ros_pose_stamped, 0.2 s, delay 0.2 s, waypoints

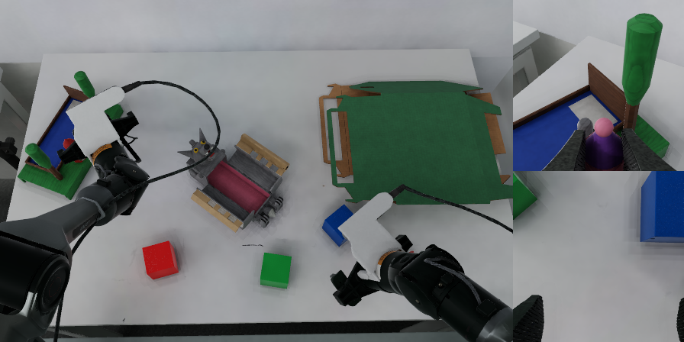R 179 -155 89, 29 24 -93, 64 -77 0, 75. L 446 320 118, 77 51 -39, 56 -83 1, 23. Camera 4 -3 850, 42 1 -91, 0 -100 -1
right_pose: {position: {x: 0.1792, y: -0.1548, z: 0.0891}, orientation: {x: -0.924, y: -0.333, z: -0.178, w: 0.064}}
right_gripper: {position: 0.0754}
left_pose: {position: {x: 0.4457, y: 0.3197, z: 0.1184}, orientation: {x: -0.796, y: -0.246, z: -0.530, w: 0.157}}
left_gripper: {position: 0.0230}

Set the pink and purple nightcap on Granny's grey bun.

right_pose: {position: {x: 0.1790, y: -0.1543, z: 0.0892}, orientation: {x: -0.922, y: -0.338, z: -0.177, w: 0.061}}
right_gripper: {position: 0.0760}
left_pose: {position: {x: 0.4455, y: 0.3300, z: 0.1355}, orientation: {x: -0.774, y: -0.252, z: -0.553, w: 0.178}}
left_gripper: {position: 0.0000}
